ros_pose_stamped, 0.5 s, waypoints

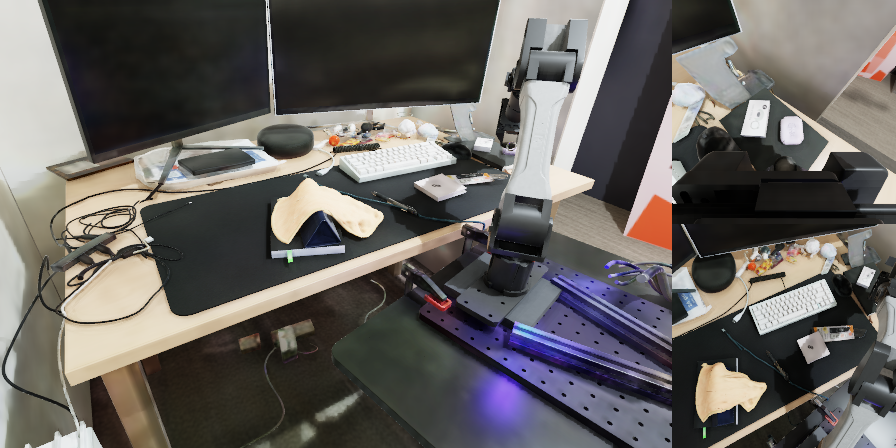R 255 -529 67, 31 -66 -69, -91 -42 0, 31. Camera -163 550 410, 62 -60 -50, -69 -72 1
pose: {position: {x: 0.2552, y: -0.5293, z: 0.0668}, orientation: {x: 0.775, y: -0.493, z: 0.333, w: 0.211}}
gripper: {position: 0.0313}

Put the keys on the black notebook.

pose: {position: {x: 0.2550, y: -0.5362, z: 0.0316}, orientation: {x: 0.770, y: -0.507, z: 0.325, w: 0.212}}
gripper: {position: 0.0000}
